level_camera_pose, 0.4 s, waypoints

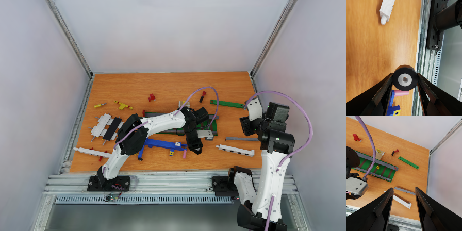R 313 655 385, -4 68 73, 94 -22 26, 43. L 123 864 330, 34 87 -37, 7 -41 -91, 45. Camera 944, 0 85 52, 100 0 0
R578664346496568573594478526043 L531716333534587463507459409045

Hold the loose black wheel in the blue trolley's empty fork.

R568672340474573563573472562042 L523701330548567444506433426035
